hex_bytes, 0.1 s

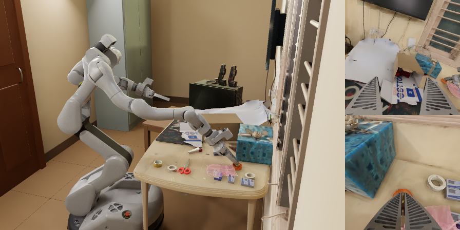R 366 857 1561, 68 73 -3, -4 0 -100, 4. L -28 648 2096, 94 32 -11, -1 -30 -95, 119. Camera 894, 0 34 94, 100 0 0

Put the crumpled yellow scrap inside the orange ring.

7FF7FA809800800800FFF800800800800800800029
